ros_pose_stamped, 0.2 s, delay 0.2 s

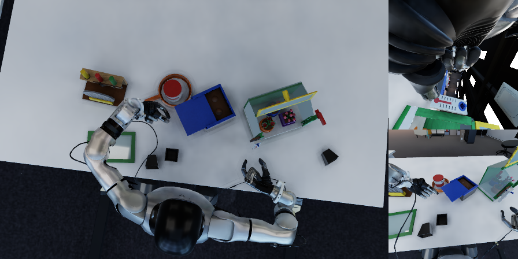R 219 -208 62, 95 29 7, 29 -96 3, 39, tips -14 -71 135, -14 -123 132, 0 -81 80, 14 -82 76, 29 -85 72. L 302 104 70, -32 -91 -26, 47 9 -88, 33, tips -8 70 135, -10 115 132, -1 80 80, 14 84 74, 31 84 74. Camera 85 -33 1461, 14 3 -99, 20 -98 0
right_pose: {position: {x: 0.2190, y: -0.2075, z: 0.0620}, orientation: {x: -0.672, y: -0.112, z: -0.725, w: 0.098}}
right_gripper: {position: 0.0388}
right_thumb: {thumb_x: -0.0137, thumb_y: -0.0707, thumb_z: 0.1353}
right_index: {index_x: -0.0138, index_y: -0.1230, index_z: 0.1324}
right_middle: {middle_x: -0.0001, middle_y: -0.0809, middle_z: 0.0802}
right_ring: {ring_x: 0.0142, ring_y: -0.0821, ring_z: 0.0758}
right_little: {little_x: 0.0290, little_y: -0.0847, little_z: 0.0724}
left_pose: {position: {x: 0.3019, y: 0.1043, z: 0.0701}, orientation: {x: 0.297, y: 0.737, z: -0.607, w: 0.030}}
left_gripper: {position: 0.0328}
left_thumb: {thumb_x: -0.0077, thumb_y: 0.0697, thumb_z: 0.1347}
left_index: {index_x: -0.0103, index_y: 0.1154, index_z: 0.1325}
left_middle: {middle_x: -0.0005, middle_y: 0.0804, middle_z: 0.0795}
left_ring: {ring_x: 0.0143, ring_y: 0.0836, ring_z: 0.0740}
left_little: {little_x: 0.0307, little_y: 0.0842, little_z: 0.0744}

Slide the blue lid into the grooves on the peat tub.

right_gripper: {position: 0.0404}
right_thumb: {thumb_x: -0.0134, thumb_y: -0.0716, thumb_z: 0.1351}
right_index: {index_x: -0.0136, index_y: -0.1223, index_z: 0.1324}
left_pose: {position: {x: 0.2907, y: 0.0990, z: 0.0836}, orientation: {x: 0.567, y: 0.670, z: -0.474, w: 0.071}}
left_gripper: {position: 0.0439}
left_thumb: {thumb_x: -0.0086, thumb_y: 0.0670, thumb_z: 0.1355}
left_index: {index_x: -0.0110, index_y: 0.1183, index_z: 0.1329}
left_ring: {ring_x: 0.0143, ring_y: 0.0836, ring_z: 0.0741}
